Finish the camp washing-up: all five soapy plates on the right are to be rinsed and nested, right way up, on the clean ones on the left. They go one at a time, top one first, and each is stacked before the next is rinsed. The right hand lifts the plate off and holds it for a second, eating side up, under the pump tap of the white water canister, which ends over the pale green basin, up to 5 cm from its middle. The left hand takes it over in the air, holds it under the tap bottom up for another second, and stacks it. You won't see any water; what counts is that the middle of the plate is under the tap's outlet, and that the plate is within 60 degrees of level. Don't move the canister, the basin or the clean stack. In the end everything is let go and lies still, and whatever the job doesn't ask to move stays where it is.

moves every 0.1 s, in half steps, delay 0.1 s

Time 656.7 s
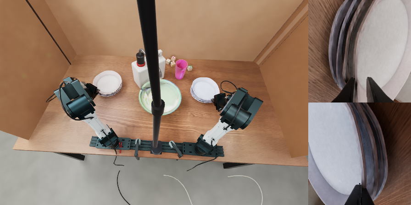C561 R597707369474572564522569431003 L402704387534571561540430559015

hold
hold
R500494498 L494500497498498500500
R502488496 L487500493
R504474496 L477498490500494500508
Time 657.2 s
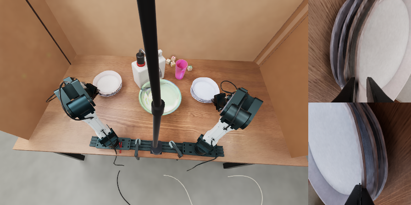C561 R597707369474573564522569431003 L402704386534572561540431560015

R504462496 L465496487502490502508
R504448496 L468474483500488502540
R504434498507498493498 L474452481498486502540
R494416505509496493498 L511428471493488509524
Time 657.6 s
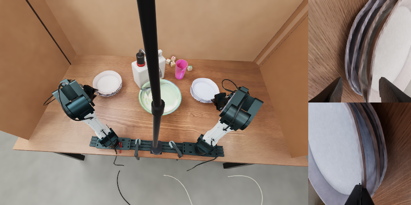C561 R596705367472575560519565427003 L399704383532573560535432564050

R487400509513496491498 L537408468492488517505
R453390511515494490498 L573410463492490519500
R421386512517492490498 L602432456488494517500
R394396505518488494498 L614450450489498515500
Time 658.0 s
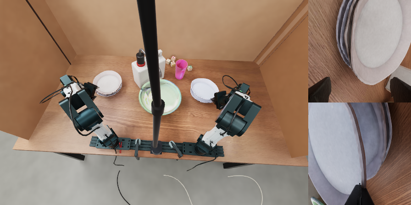C561 R590696365472578556520562424003 L407691376525578558536437569064

R383414492514488497498 L612452453495500515500
R375436480510486499498 L610452453503504512500
R373446477510482499498 L612452453509506509500
R377450474516476494498 L614456452513512507500
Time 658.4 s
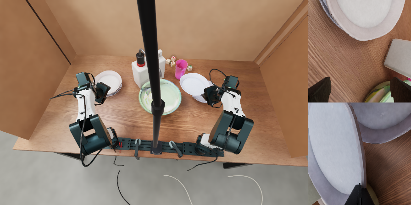C561 R570684364468577556529564429003 L428682368523580556545440566064

R381452474519472492498 L616458452517516504500
R385456471525468489498 L614460450520520500500
R389460471531464487498 L611462449522524496500
R395464472537462488498 L610462451521526490500
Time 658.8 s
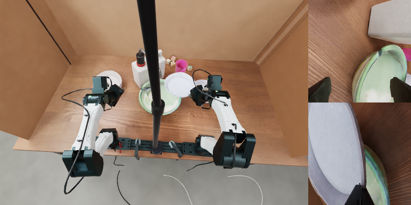C561 R548678360462575554545566440003 L451674360532572561556434549064

R401464476541462488498 L610460453523528486500
R417468476539468492498 L601466462518526482500
R430472479536472494498 L591472467516522480500
R448474483530480497498 L573488485511514485500
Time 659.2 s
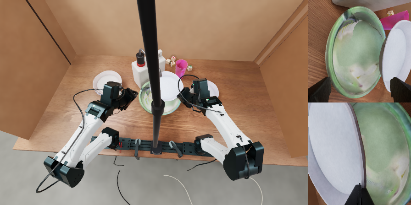C561 R531675356453567557560572464003 L472667352552560561558423526064

R458476486526482497498 L560502496507508489500
R477478492520490500498 L539516512
R490480497514494501498 L530528521
R498482498512496503498 L523530526
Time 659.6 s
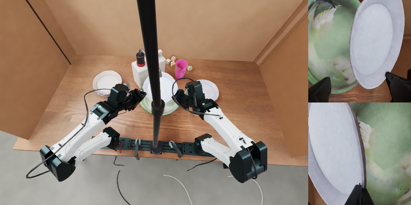C561 R524674354451564558564572474003 L482666352560553559554418519064

R498480498512496503498 L523526524
R496480498512494503498 L518522518500498502495
R496480498513494505498 L516518517500500502495
R496484496510496503498 L511512511500500500478
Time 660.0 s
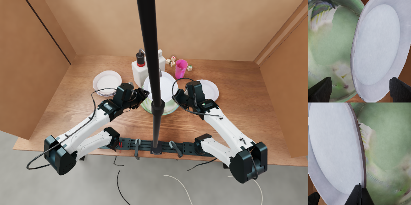C561 R524673355451563560564573475003 L486670356559554560554419521061

R496492496506496501498 L509508507502500500481
R498496498 L504504502502500500491
hold
hold
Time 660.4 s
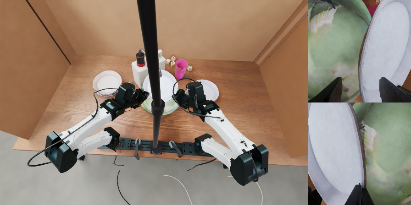C561 R524672354450561562563574478003 L487672358559555560554419521041

hold
hold
hold
hold
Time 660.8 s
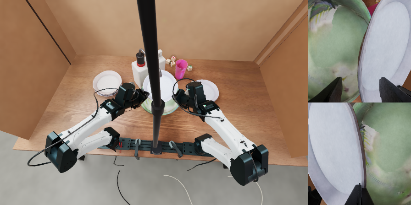C561 R524672354450561562564574479003 L487672358559555560554419521041

hold
hold
L504502504500500500489
L509506507500500500489
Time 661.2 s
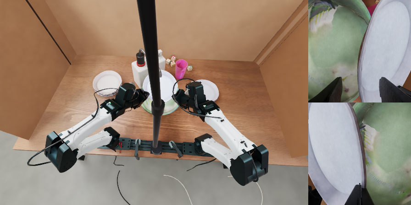C561 R524671354450561562563574479003 L487672358559554560554419520038

L507506505500500500465
L502506502498500502470
L500504500498500500491
hold
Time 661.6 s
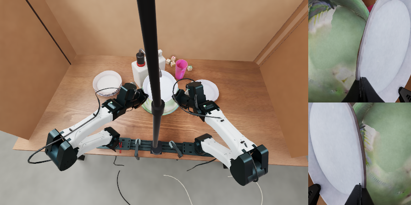C561 R524672354450561562564574479003 L488673358559555560556419519004

hold
hold
R500500500500500500514
R500500500500500500514
R500502498498498500510 L498496502
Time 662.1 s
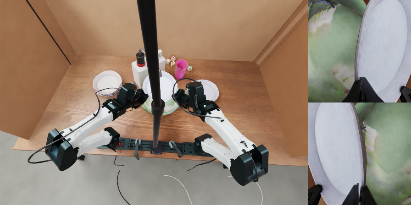C561 R524671355450560562563575479011 L488674358559555559555419520003

L500494502
L500494500
L500494500
R507496491498500498514 L500494500
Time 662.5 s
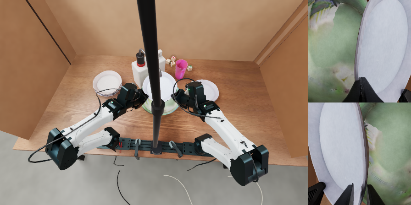C561 R524671354448560561563575480016 L488674358559556559554419523003

R516486482498500498514 L500494500
R536466474500504500507 L503498510517512508499
R554444474504508502500 L504504522529522513499
R583450488500520500500 L499520532549534527499
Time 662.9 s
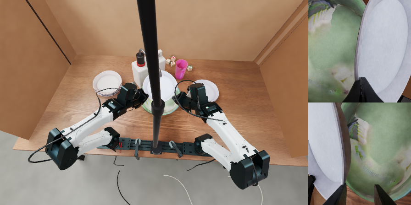C561 R528672349451565558564572474030 L489672360560552561555418517003

R606464499494530501500 L493544535560542540499
R620496514486538501486 L489552531574550557499
R619512524484540502486 L486552525583552568499
R618528530482538506493 L487546515590552577499
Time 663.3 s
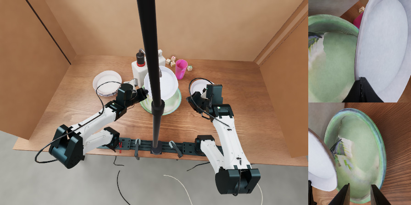C561 R548671348465570562556569455020 L488674368563539567567428479003

R620536530483538508500 L489542509593548581499
R620540530487536509500 L494528501595542583499
R620540532493532509500 L498514496597538585499
R620544534497528510500 L503492490599532582499
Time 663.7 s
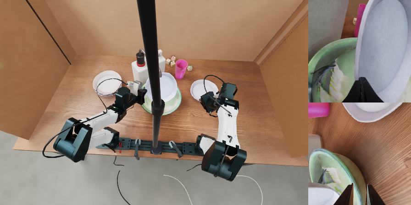C561 R569681352477577559538563433016 L487676370566528570575477439003

R620550530497524510500 L508474483602528578499
R618554530501520512500 L514458475604522576499
R620552532507518509500 L517446466608518576499
R614548533513514507500 L518438460608510574499
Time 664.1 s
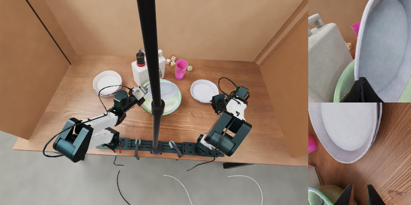C561 R589693356481579559521562424016 L489669367569513572563539433003

R604548532515510505500 L514440460608502574499
R577548530514506503500 L508448463597494569499
R557550530512504501500 L503456468589488563499
R531540525510502501500 L500470476574486553499
